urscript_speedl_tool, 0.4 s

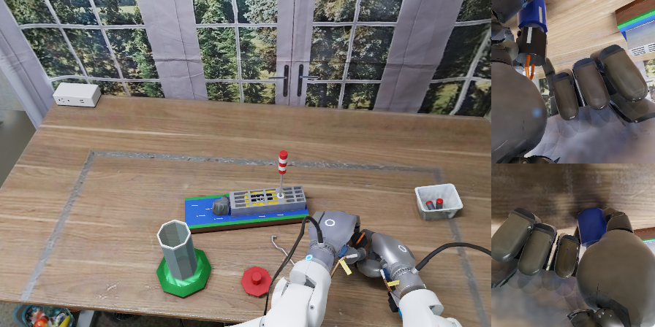R 262 865 443, -44 85 30, -57 -1 -82, 33, tips -59 -141 232, -58 -187 232, -27 -144 133, -6 -146 124, 10 -148 125. L 257 795 437, 44 88 19, -10 -16 98, 34, tips -64 142 223, -63 187 224, -29 150 123, -9 152 120, 9 156 115. Camera 878, 0 76 65, 100 0 0

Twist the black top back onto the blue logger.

speedl(in_tool([-0.001, 0.002, 0.001, 0.00, 0.00, 0.00]), a=5) # right
rq_move(255) # right
set_thumb([0.000, 0.000, 0.000]) # right
set_index([0.000, 0.000, 0.000]) # right
set_middle([0.000, 0.000, 0.000]) # right
set_ring([0.000, 0.000, 0.000]) # right
set_little([0.000, 0.000, 0.000]) # right
speedl(in_tool([0.005, 0.010, 0.007, 0.28, 0.00, -0.13]), a=5) # left
rq_move(255) # left
set_thumb([0.000, 0.000, 0.000]) # left
set_index([0.000, 0.000, 0.000]) # left
set_middle([0.000, 0.000, 0.000]) # left
set_ring([0.000, 0.000, 0.000]) # left
set_little([0.000, 0.000, 0.000]) # left
